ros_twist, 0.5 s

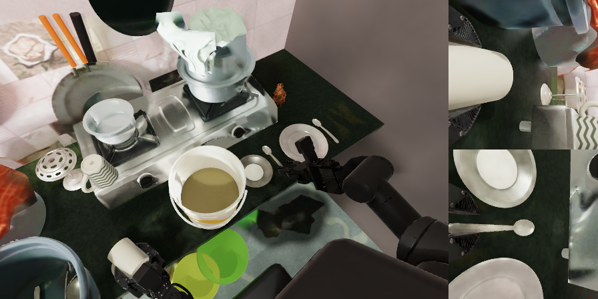R 384 -386 28, 64 0 -77, -1 -100 0, 26. L 414 239 39, 86 37 -35, 36 -93 -8, 76. Camera 163 46 819, 45 -30 -84, -56 -83 0

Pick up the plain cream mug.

right_twist: {linear: {x: -0.029, y: -0.001, z: 0.035}, angular: {x: 0.00, y: 0.00, z: 0.00}}
right_gripper: {position: 0.026}
left_twist: {linear: {x: 0.002, y: 0.000, z: 0.000}, angular: {x: 0.00, y: 0.00, z: 0.00}}
left_gripper: {position: 0.035}
